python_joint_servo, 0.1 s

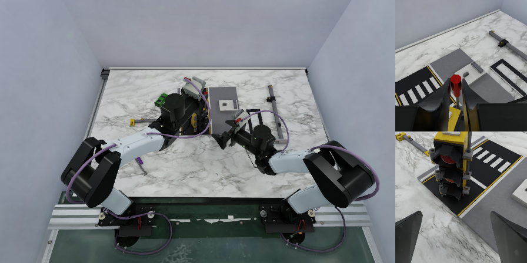R joints 31 88 21 59 -14 -3, 318 -62 111, 70 71 -13, 71 -70 2, 85. L joints -38 90 51 38 -1 -2, 398 6 229, 82 -58 -3, -58 -82 2, 13. Camera -108 40 840, 49 -1 -87, -1 -100 0
right.servo_j([0.548, 1.539, 0.374, 1.030, -0.249, -0.055])
right.gripper.move(0.085)
left.servo_j([-0.663, 1.572, 0.895, 0.667, -0.025, -0.032])
left.gripper.move(0.013)

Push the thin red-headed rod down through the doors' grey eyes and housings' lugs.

right.gripper.move(0.086)
left.servo_j([-0.665, 1.580, 0.889, 0.689, -0.026, -0.028])
left.gripper.move(0.000)
